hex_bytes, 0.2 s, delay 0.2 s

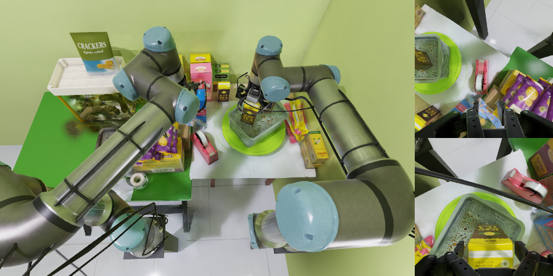R 183 753 554, 0 100 0, -91 0 41, 85. L -87 670 494, 12 99 4, -81 12 -57, 34. Camera 1013, 0 88 48, 100 1 0

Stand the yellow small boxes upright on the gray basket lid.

80080175F80080080006A8008008008008008009A2
